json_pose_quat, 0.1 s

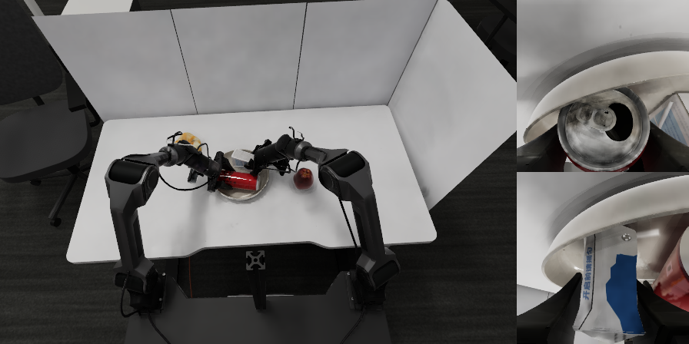R 422 18 43, 28 58 -76, -92 39 -5, 36. L 358 90 32, 0 -60 -80, 97 -18 14, 57. Camera -185 -24 953, 53 1 -85, -2 -100 -3
{"right": {"position": [0.422, 0.018, 0.043], "rotation": [0.298, -0.528, 0.777, 0.170], "gripper": 0.036}, "left": {"position": [0.358, 0.090, 0.032], "rotation": [0.247, 0.742, 0.592, -0.194], "gripper": 0.057}}

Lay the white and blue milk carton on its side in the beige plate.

{"right": {"position": [0.422, 0.017, 0.043], "rotation": [0.296, -0.528, 0.778, 0.170], "gripper": 0.030}, "left": {"rotation": [0.247, 0.743, 0.592, -0.194], "gripper": 0.052}}
